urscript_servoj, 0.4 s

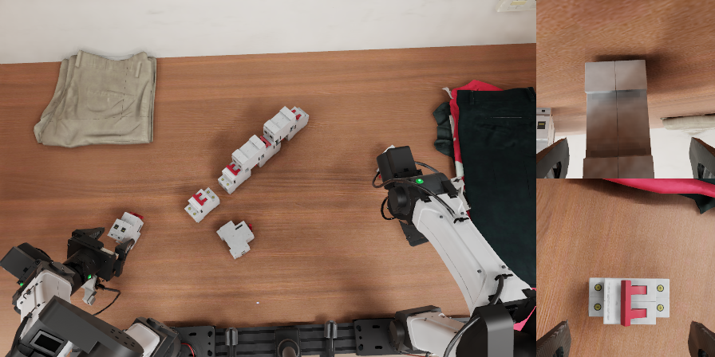R joints 7 80 50 -59 30 84, 234 -301 104, 10 -48 -87, -98 -21 1, 71. L joints 54 81 32 -28 44 -105, 228 364 60, 67 -29 -69, 42 91 3, 71. Camera 28 24 904, 36 0 -93, -4 -100 -1
servoj([0.1283, 1.3917, 0.8788, -1.0281, 0.5191, 1.4731]) # right
rq_move(55) # right
servoj([0.9493, 1.4170, 0.5513, -0.4875, 0.7754, -1.8284]) # left
rq_move(56) # left

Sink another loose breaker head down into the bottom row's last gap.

rq_move(58) # right
servoj([0.9170, 1.4556, 0.5152, -0.4074, 0.8060, -1.8788]) # left
rq_move(59) # left
